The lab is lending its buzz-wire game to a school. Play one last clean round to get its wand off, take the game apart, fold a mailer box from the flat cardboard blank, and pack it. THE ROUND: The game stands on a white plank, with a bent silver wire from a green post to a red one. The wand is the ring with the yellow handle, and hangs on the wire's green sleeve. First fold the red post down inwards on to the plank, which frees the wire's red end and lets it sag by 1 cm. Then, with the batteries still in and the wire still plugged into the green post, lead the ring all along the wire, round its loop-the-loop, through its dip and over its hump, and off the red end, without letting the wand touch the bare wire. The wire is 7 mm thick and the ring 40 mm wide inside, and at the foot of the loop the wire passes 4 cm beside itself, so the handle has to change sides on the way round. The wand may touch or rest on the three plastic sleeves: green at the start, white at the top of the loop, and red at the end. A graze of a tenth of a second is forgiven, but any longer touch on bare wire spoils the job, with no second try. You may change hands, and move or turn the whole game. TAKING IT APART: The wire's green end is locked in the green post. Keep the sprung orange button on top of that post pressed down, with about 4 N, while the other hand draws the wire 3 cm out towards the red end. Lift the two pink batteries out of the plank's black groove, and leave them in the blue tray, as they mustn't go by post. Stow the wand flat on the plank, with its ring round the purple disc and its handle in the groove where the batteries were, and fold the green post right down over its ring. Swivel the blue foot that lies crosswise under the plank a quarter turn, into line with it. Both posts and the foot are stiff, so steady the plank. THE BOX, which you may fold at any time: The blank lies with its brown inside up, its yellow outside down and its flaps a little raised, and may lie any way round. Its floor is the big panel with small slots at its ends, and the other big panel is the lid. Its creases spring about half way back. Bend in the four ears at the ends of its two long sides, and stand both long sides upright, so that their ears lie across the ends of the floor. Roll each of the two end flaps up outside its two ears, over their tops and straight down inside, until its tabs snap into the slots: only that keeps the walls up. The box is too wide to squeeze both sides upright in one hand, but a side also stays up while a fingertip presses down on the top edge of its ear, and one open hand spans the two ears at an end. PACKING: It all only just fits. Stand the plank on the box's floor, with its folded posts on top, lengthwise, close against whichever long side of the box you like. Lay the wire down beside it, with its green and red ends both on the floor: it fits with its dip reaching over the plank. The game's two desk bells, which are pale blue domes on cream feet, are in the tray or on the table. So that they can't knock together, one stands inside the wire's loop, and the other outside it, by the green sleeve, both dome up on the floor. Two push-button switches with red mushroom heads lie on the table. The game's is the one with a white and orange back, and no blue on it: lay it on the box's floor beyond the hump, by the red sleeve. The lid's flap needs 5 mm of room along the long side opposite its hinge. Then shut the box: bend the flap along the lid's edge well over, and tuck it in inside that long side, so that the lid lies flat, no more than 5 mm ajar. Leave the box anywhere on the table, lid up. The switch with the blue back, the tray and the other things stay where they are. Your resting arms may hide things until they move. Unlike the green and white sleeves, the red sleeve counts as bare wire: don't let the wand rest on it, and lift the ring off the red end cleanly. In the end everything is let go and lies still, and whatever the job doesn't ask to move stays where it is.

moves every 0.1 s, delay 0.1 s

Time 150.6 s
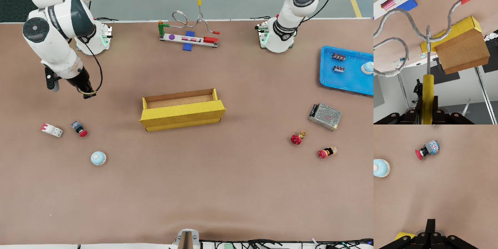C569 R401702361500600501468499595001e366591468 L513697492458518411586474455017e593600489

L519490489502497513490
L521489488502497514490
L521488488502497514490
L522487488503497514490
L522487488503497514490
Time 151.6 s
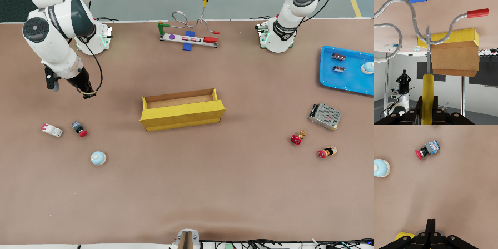C569 R401702361500600501468499595001e366591468 L523697488461515409592507462017e597598489

L522491489503498514490
L522491489503498514490
L522492489503498515490
L522493489503498515490
L522494489503498515490
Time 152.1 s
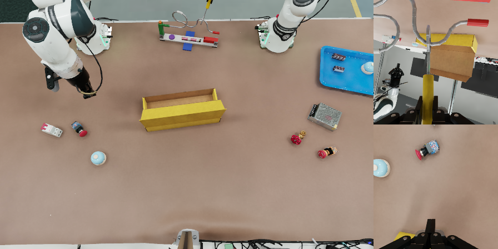C569 R401702361500600501468499595001e366591468 L528698485463514408591524467017e599597489

L522496489503498514490
L522498489503498514490
L522499490503498514490
L521501490503498514490
L521503491503498513490
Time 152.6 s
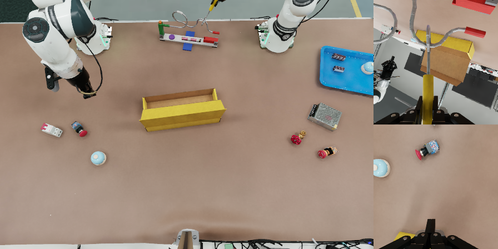C569 R401702361500600501468499595001e366591468 L534701483465514408587540473017e599597489

L520505491503498513490
L520506491504498513490
L519508491504498513490
L519510491504498513490
L518512490504498512490
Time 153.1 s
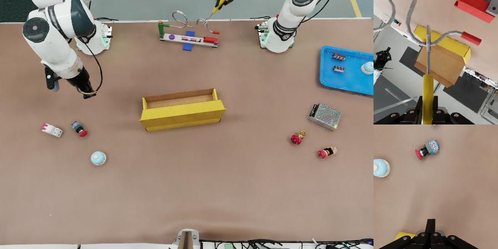C569 R401702361500600501468499595001e366591468 L538703481466513407582554478017e599597489

L518514490504498512490
L517516489504498510490
L516517489504498509490
L512517490503498504490
L509516490502498501490
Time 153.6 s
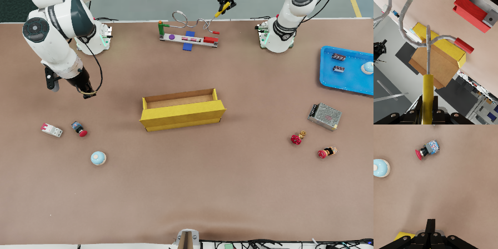C569 R401702361500600501468499595001e366591468 L543709479468514406574565484017e597599490

L506514491500499497490
L505513491499499495490
L504509492498500492490
L502505493497500490490
L501500494496500488490
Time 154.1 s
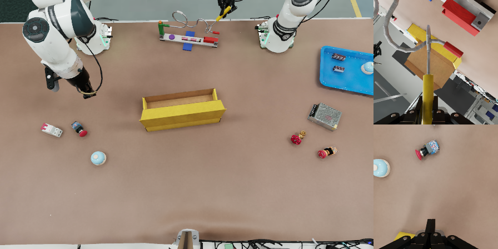C569 R401702361500600501468499595001e366591468 L545713477469515406578561484017e595600491

L500497495496500487490
L499494495496501486490
L499492496496501486490
L500491496496501485490
L500491497496501485490
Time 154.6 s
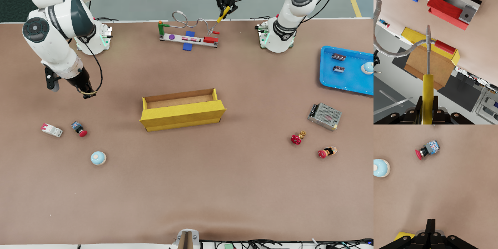C569 R401702361500600501468499595001e366591468 L544713477470515406586546480017e594600491

L501490497496501485490
L501490497496501485490
L502490497497501485490
L503490497497501485490
L504489497497501486490
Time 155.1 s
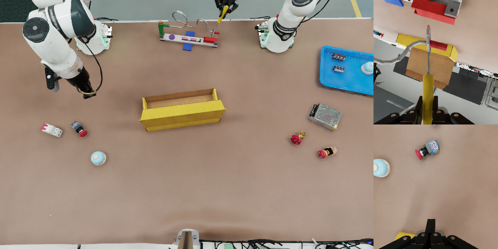C569 R401702361500600501468499595001e366591468 L544712477472516405593529477017e594600491

L504489497497502486490
L504489497497502486490
L505489497497502486490
L505490497497502486490
L506490496497502486490
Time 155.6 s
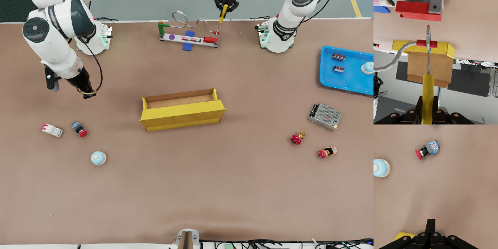C569 R401702361500600501468499595001e366591468 L544712477473517405596512474017e594600490

L506491496497502486490
L506491496497502486490
L505493496497502486490
L504495497497503486490
L503496498497503486490
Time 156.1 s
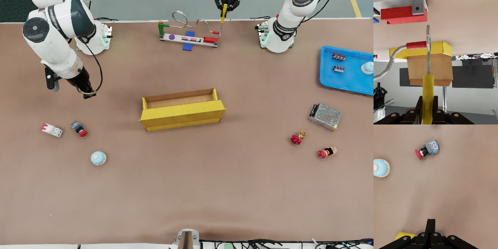C569 R401702361500600501468499595001e366591468 L545712477473517405596495472017e595599490

L502498498497503485490
L502498499498503486490
L501498499498503487490
L501497499498503489490
L501496498498503491490
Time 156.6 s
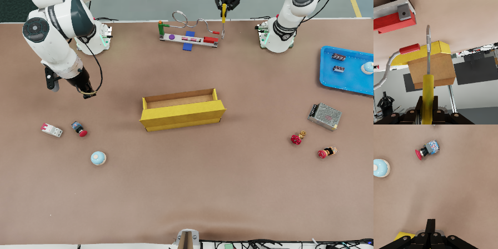C569 R401702361500600501468499595001e366591468 L545712478473518405593479469017e595599490

L501495498499502494490
L501494497499502497490
L501494497
L501494497
L501494496
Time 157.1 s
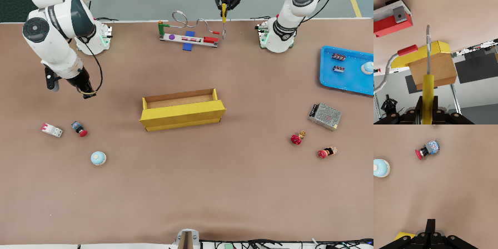C569 R401702361500600501468499595001e366591468 L545712478473518406592476469017e595599490

L501494496
L501494496
L501494496
L501494496
L500495497
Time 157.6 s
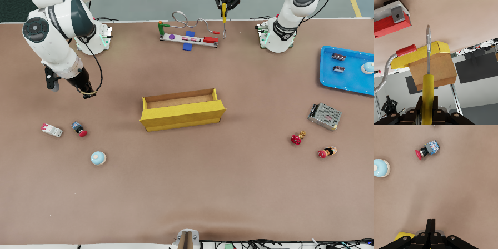C569 R401702361500600501468499595001e366591468 L545711478473518406591474469017e596599489

L500497499
hold
hold
L499503501
L499503501
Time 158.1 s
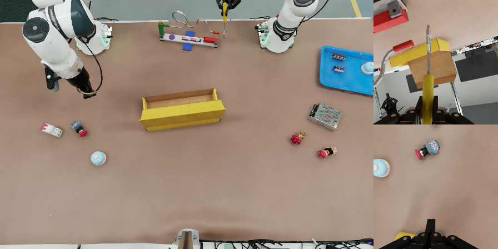C569 R401702361500600501468499595001e366591468 L545710477472517406591474468017e597598489

L499503501
L499502501
L499502501
Le494502498
hold
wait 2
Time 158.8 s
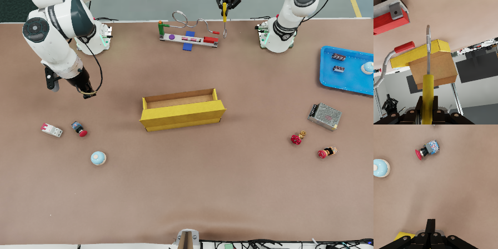C569 R401702361500600501468499595001e366591468 L545710477472518406591475468017e597598488

hold
hold
hold
hold
hold
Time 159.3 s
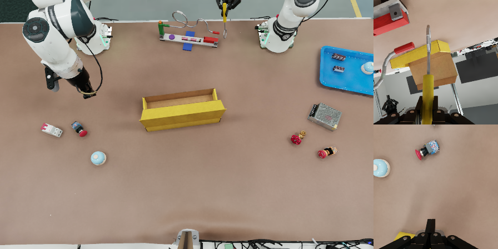C569 R401702361500600501468499595001e366591468 L545711477472518406591474467017e597598488

hold
hold
hold
hold
L501483496501499501490
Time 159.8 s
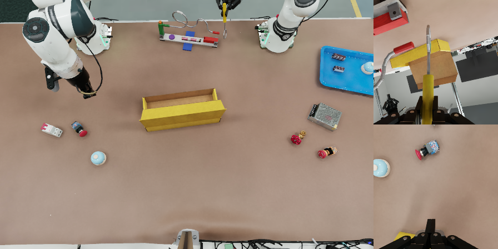C569 R401702361500600501468499595001e366591468 L545711477471518406591474467017e597598488

L504467490502498501490
L504453484
L506443478
L507449472510497499490
L508461469518497499490
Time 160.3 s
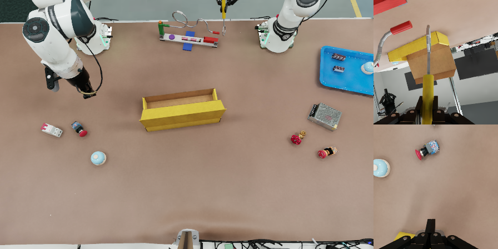C569 R401702361500600501468499595001e366591468 L543699474473517405592475469017e610594484

L504479464530494498490
L500491460539492497490
L494501459544489497490
L490507461547488496490
L487516465547487495490
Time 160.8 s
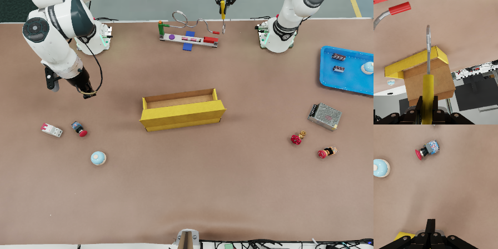C569 R401702361500600501468499595001e366591468 L539695460485554417595483472017e637591476

L485523469547486493490
L486523470546484491490
L485519470544482490490
L479515471543481489490
L473515473542481489490
